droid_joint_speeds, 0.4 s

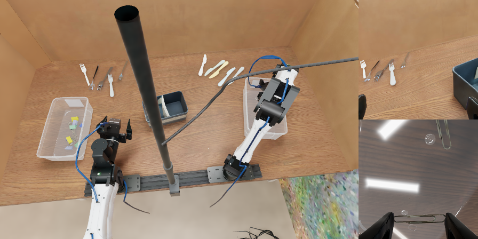R joints -37 120 93 -68 1 -43, 302 -483 68, -9 4 -100, 11 -99 -5, 49. L joints -4 1 2 -6 4 12, 242 219 182, 98 -14 -12, -17 -97 -19, 93. Camera -188 -23 965, 46 -2 -89, -9 -100 -2

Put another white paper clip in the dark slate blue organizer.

[-0.03, -0.09, 0.07, -0.07, -0.06, -0.01, 0.52, 0.00, 0.00, 0.00, 0.00, 0.00, 0.00, 0.00]
